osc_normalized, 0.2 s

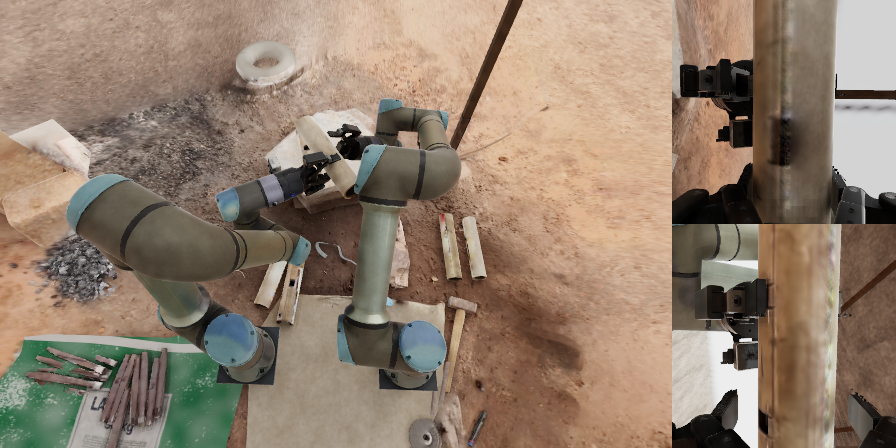R 507 34 538, -46 73 51, 27 -43 86, 87. L 438 -8 541, 53 -85 -9, 4 -7 100, 59. Camera -175 -24 1287, 50 1 -87, 3 -100 1

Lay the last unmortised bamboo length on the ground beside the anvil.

[-0.021, 0.032, 0.025, 0.000, 0.000, 0.000, -0.91, 0.000, 0.000, 0.000, 0.000, 0.000, 0.000, 0.57]
